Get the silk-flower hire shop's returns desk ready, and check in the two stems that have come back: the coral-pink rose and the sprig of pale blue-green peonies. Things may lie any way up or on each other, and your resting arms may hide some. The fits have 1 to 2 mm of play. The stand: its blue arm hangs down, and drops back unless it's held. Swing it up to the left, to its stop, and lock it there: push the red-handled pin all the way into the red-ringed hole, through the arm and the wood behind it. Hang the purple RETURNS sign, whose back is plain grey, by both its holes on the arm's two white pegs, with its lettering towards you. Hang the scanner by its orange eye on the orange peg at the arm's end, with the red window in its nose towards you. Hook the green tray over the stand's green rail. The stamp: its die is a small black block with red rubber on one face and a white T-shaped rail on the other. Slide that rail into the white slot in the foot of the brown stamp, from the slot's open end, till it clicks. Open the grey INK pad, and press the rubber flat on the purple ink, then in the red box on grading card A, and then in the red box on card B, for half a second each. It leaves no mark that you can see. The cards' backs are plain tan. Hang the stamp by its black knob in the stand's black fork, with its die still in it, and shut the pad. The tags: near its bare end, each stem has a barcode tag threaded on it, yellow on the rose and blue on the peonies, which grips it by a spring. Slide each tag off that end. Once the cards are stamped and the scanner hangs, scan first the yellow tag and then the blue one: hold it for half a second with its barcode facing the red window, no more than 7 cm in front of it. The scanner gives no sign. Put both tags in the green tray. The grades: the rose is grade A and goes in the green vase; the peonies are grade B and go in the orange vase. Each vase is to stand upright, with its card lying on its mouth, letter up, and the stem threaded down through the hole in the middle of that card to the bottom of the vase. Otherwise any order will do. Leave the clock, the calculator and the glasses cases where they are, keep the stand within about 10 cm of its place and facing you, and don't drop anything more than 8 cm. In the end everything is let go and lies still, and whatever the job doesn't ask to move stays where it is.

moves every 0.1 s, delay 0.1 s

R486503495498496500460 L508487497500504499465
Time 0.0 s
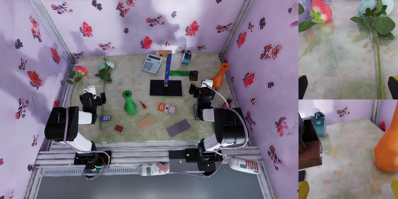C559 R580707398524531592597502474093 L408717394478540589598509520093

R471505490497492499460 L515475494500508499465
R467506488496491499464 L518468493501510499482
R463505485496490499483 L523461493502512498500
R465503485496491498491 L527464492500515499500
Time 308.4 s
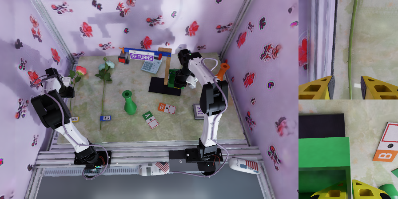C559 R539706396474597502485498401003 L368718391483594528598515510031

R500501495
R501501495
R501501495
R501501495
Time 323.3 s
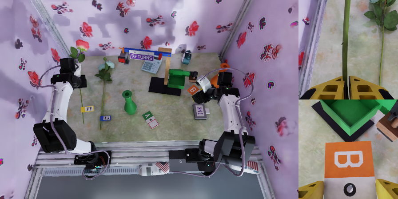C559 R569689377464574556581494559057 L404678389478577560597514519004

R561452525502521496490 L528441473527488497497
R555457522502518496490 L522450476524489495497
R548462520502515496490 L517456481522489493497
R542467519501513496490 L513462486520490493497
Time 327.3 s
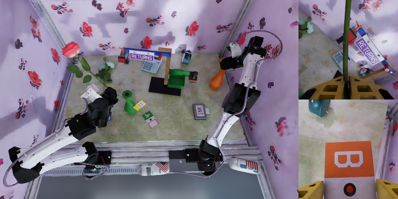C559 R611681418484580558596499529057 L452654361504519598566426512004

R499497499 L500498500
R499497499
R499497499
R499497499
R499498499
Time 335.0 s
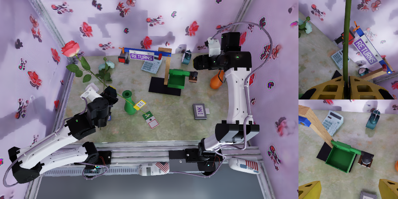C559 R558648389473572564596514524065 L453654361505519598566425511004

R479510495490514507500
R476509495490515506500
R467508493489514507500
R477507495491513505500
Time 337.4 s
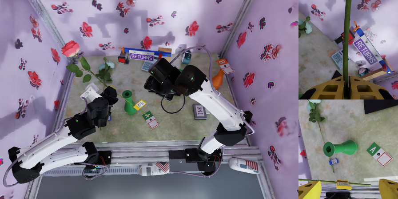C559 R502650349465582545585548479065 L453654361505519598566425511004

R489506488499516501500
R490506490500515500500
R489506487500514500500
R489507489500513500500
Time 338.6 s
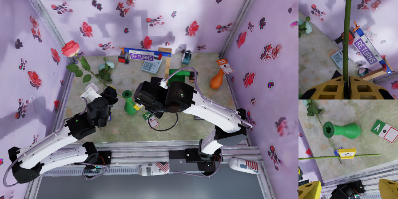C559 R495653336465582545577552464065 L453654361505519598566425511004

R495511512504506498500
R497507511504505499500
R497505511505505499500
R498504510504505499500
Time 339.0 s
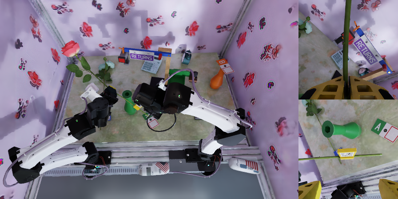C559 R494655336466583545578551463065 L453654361505519598566425511004

R499502510504505499500
R500502510504505499500
R500502510504505499500
R500502509504505499500
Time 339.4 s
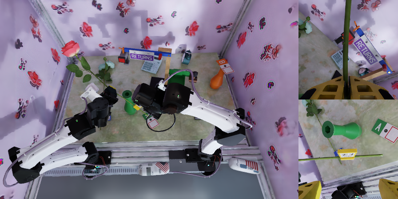C559 R494655337466582546577552463065 L453654361505519598566425511004

R500503506503504499500
R499503504502502499500
R499503503
R499502501
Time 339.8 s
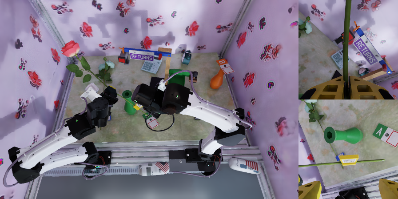C559 R494655339468581550576553462065 L453654361505519598566425511004

R499502500
R499503499
R499503500
R499502499
hold
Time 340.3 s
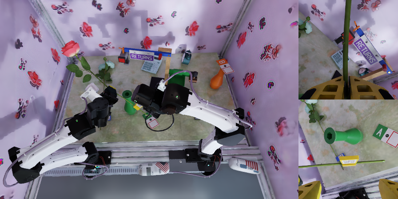C559 R494656339468581550576553462065 L453654361505519598566425511004

hold
R498503501
R498505502
R495510505500498501500
R494514507501497502500
R492515510501496503500
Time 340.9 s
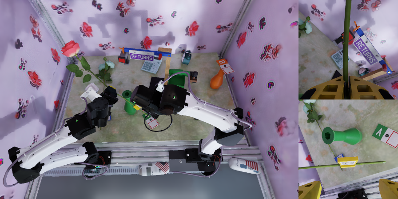C559 R493661340470582550577551462065 L453654361505519598566425511004

R492509510502495506500
R493498505502495508500
R494494503501495508500
R494492502501496508500
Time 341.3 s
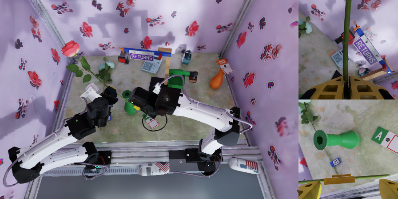C559 R490667343470581550577551463065 L453654361505519598566425511004

R495495503501496506500
R498494501500496505500
R498493500500496505500
R498494500500496505500
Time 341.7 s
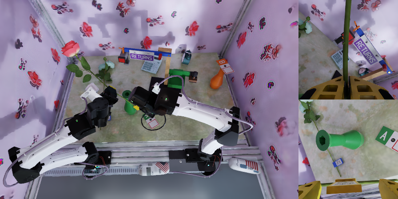C559 R489669345468580551576553463065 L453654361505519598566426511004

R498497500500497504500
R498496500500497504500
R498494500500497504500
R498494500500497504500
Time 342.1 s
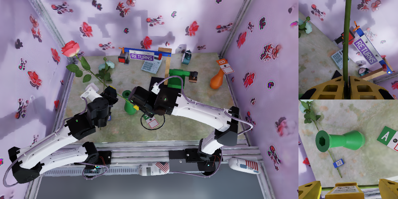C559 R488670346468580551576554464065 L453654361505519598566426511004

R499494499500496503500
R500494498499496503500
R500494497499496503500
R500493497499497503500
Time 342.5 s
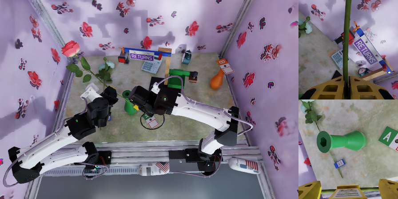C559 R488670347467580551576554464065 L453654361505519598566426511004

R500493496500497503500
R501493496500497503500
R501493497500497502500
R501493497
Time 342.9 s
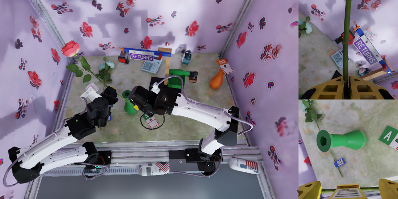C559 R488670346466580550576555465065 L453654361505519598566426511004

R501494499
R501496499
R500497500
R500498500
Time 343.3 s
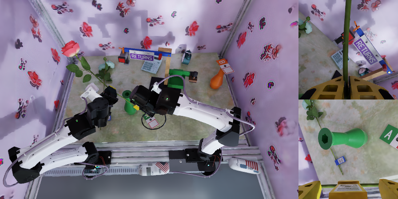C559 R488669346464579549576555466065 L453654361505519598566426511004

hold
hold
hold
hold
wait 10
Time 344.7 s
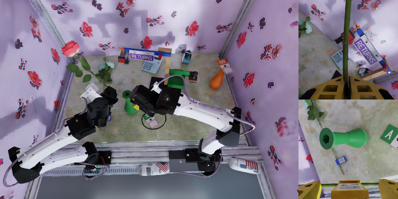C559 R488669346464579549576556466065 L453654361505519598566426511004

hold
R501500501500501500460
R501500501500501500460
R501500500500500500474
R500500500500500500489
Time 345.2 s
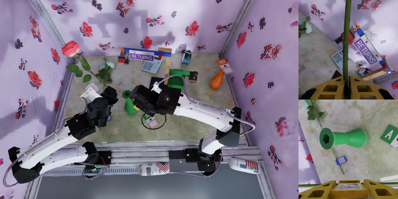C559 R488669346464579549576556466030 L453654361505519598566426511004

R500500500500500500490
R500500500500500500490
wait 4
R501501500 L500499500
L499498500501499500497
R502503499499500499490 L498497500
R502505499 L497496500501498499497
R503507498499500498490 L495496500
R504508498498500497490 L495495500501497499497
R504510497498500496490 L494494501502497499497
R505512497498500496490 L494494501502497499497
R506514496497499495490 L493493501502496499497
R508516495497499495490 L493493501502496499497
R509517494497499494490 L493493501502496498497
R512519493497499494490 L492492501502496498497
R511519493497500495490 L492492501502495498497
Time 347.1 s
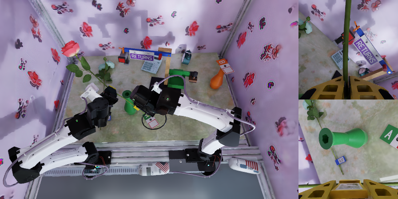C559 R488669346464579549576556466029 L453654361505519598566426511004

R513520493497500495490 L492492501502496498497
R513519493497500495490 L492491501502496498497
R513519494497500495490 L493491501502496498497
R513519493497500495490 L493492501502496498497
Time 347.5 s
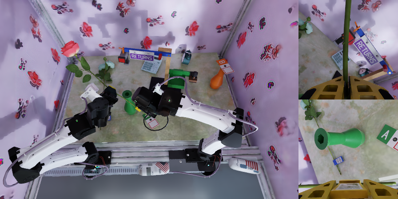C559 R491671345465580549576555466029 L452654361504519598566426512004

R513518493498499495490 L494492501502497498497
R512517493498499496490 L496492500502498498497
R513518493498500496490 L496493500502498498497
R513518493497500496490 L497494500
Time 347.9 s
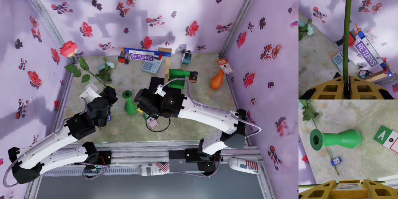C559 R493672344465580549576555466029 L451653361502518598565425512004

R512519493497500495490 L498495500
R512519492497499495490 L499496500
R512520492497499495490 L499497500
R512519491497499496490 L499497500
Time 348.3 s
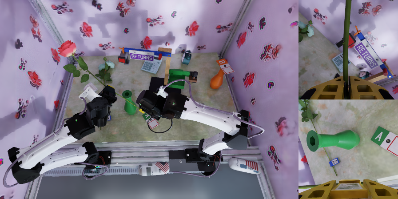C559 R495674344466580550576555465029 L451652361501518598565425513004

R511519491497499496490 L500498500
R511519491497499496490
R511519491497499496490
R511520490497499496490
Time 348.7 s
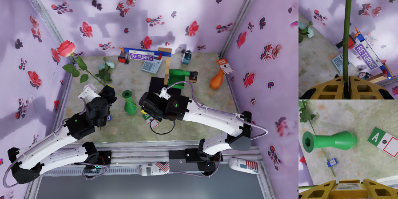C559 R497675343466580550576555465029 L450652361501517599565425513004

R510519490497499496490
R510520490496498496490
R510520489496498495490
R512521489496498495490
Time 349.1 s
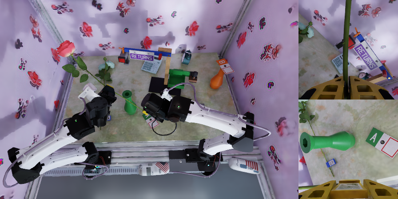C559 R499676342465579550576555465029 L450652361501517599565425512004

R511521489496498495490
R511521488496498495490
R510521488496498496490
R510521489496498496490 L502501500
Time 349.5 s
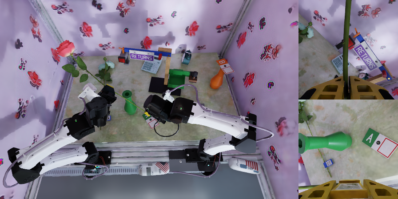C559 R502678341466580550576555465029 L450651362500517599565425512004

R509520489496498496490 L502501500
R508519489497498497490 L502502500
R507519489497498497490 L502502500
R507519489497498497490 L502502500
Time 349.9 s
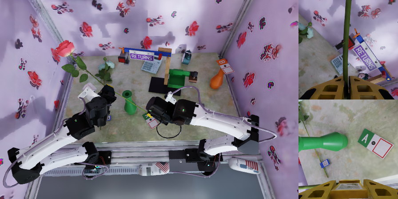C559 R505681340467580549577553465029 L450651362500516599563423512004

R506516491497499498490 L502503499
R505514492497499498490 L502504499499501503497
R505513492 L502504499499501503497
R504513493 L501504499499501503497
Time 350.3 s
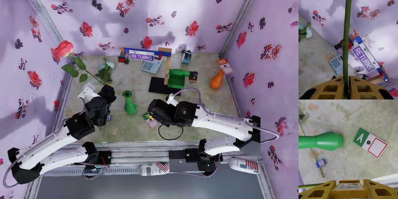C559 R506682339467581549578553465029 L450651362500516599562423512004

R504513493 L501504500499501503497
R502512493 L500504500499501503497
R501512494 L501504500499501503497
R501512494 L501504499499501503497
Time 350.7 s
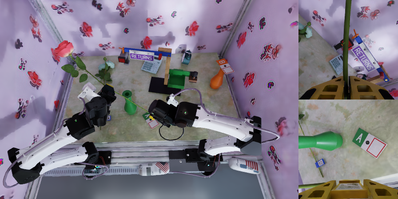C559 R507682339467581549578552465029 L450651362500515599563423512004

R501512494 L501504499
R500509495 L501503500
R499504497 L500504500
L500503500
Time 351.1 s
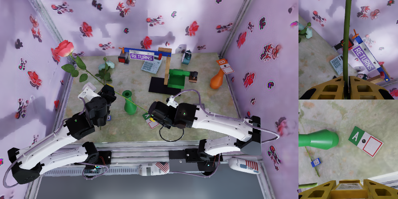C559 R507685337469583547579550465029 L450651362500515599563424512004

L500503500
L501503500
L501503500
L501502500
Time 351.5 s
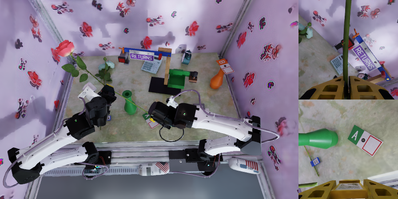C559 R507686337469583547579550464029 L450651362501516599564424512004

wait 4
L496499501499500502497
L493496502498500505497
R500494504501501501490 L484489503497500511497
R499489508502502503490 L475480504497501515497
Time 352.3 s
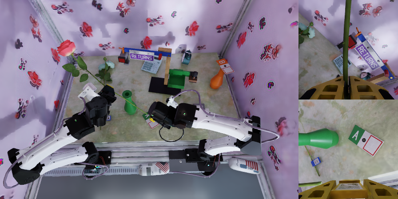C559 R507685337468583547579550465029 L449653362499519598569429514004

R498477517503504505490 L472476505496501518497
R496465525505506507490 L473480504495502520497
R496462525505506508490 L482487502494504517497
R494462526506505507490 L486496505493503517497
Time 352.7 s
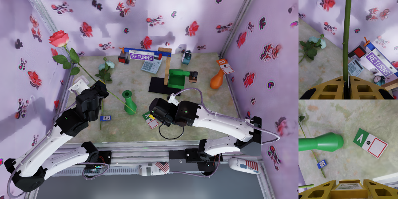C559 R506678342465579551573557462029 L439647365493523597579442519004

R494466528506505504490 L487500508492503517497
R494467530506504503490 L487500509493502515497
R486470533506503502490 L487502512491501515497
R481475534507501501490 L487503514490501515497
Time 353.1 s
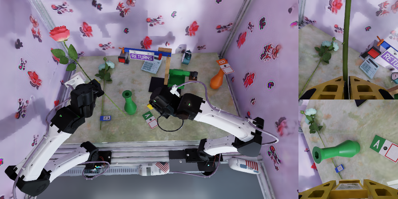C559 R505668349463574556566564461029 L433649367488531594587457525004

R477479532507500500490 L487501513491501513497
R472482533508499500490 L485502512492501512497
R468482535508498500490 L484502511492502512497
R464483538509498501490 L482502512491502512497
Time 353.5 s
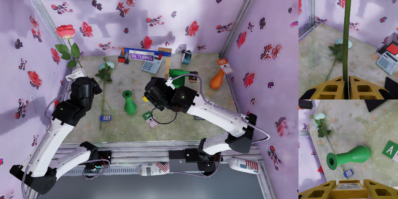C559 R497664357462571559566565463030 L427654371481541589592475531004

R473486530508498501490 L489496509495502508497
R473488531508498501490 L489496510494503507497
R471487534509498500490 L485498510493502507497
R464486541510498501490 L479500513491501509497
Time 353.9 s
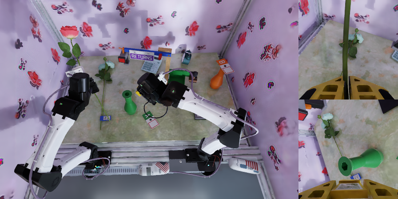C559 R489662364461568562566568468030 L421656374477549584594487533004

R463490543510498500490 L480505515490503509497
R464492544511498500490 L484508516489505508497
R465491545511499501490 L485510518489506507497
R465492546512499501490 L487512520488507506497
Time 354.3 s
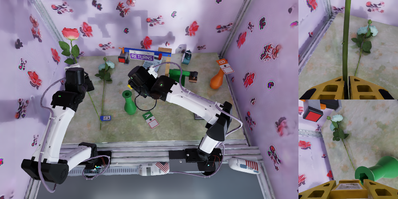C559 R478662374459564565567570473030 L414663378473559576594501533004

R466494547512499501490 L488514522488508505497
R467495547512499500490 L489515523489508504497
R470498546511500500490 L487519523488509503497
R473499545511500500490 L484521524488510502497
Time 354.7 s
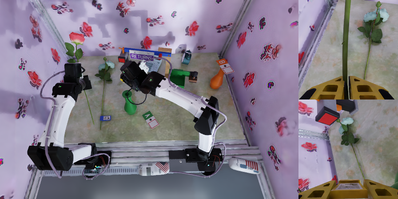C559 R468663384457559568566572480030 L408672383474571566596511527004

R478500542510500500490 L484520523489509501497
R482501539508501500490 L483521521490510500497
R485501536507501500490 L483522520490510499497
R487503534506500500490 L480524520490510498497
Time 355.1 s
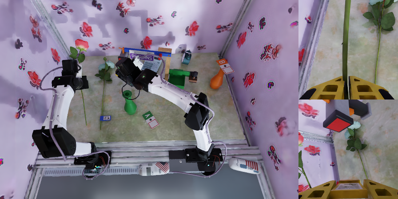C559 R462664393457556571566573483030 L401682388477580555597515518004

R489505531505500499490 L479526519490510496497
R489506529504500499490 L479528516490511495497
R489506527503500500490 L479528514491511494497
R491505522 L487518512495509495497
